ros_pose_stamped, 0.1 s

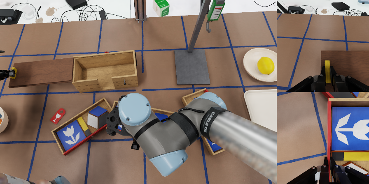R 312 14 98, 0 1 -100, 97 -23 0, 7. L 600 584 135, 64 5 -77, 8 -100 0, 13. Camera 177 -12 798, 42 4 -91, -2 -100 -5
right_pose: {position: {x: 0.3123, y: 0.0141, z: 0.0985}, orientation: {x: -0.784, y: -0.620, z: -0.002, w: 0.003}}
right_gripper: {position: 0.0070}
left_pose: {position: {x: 0.6001, y: 0.5840, z: 0.1350}, orientation: {x: -0.940, y: -0.040, z: -0.339, w: 0.013}}
left_gripper: {position: 0.0126}

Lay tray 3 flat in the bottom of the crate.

right_pose: {position: {x: 0.3311, y: 0.0246, z: 0.1055}, orientation: {x: -0.778, y: -0.628, z: 0.003, w: 0.001}}
right_gripper: {position: 0.0000}
left_pose: {position: {x: 0.6001, y: 0.5838, z: 0.1350}, orientation: {x: -0.940, y: -0.040, z: -0.339, w: 0.012}}
left_gripper: {position: 0.0000}
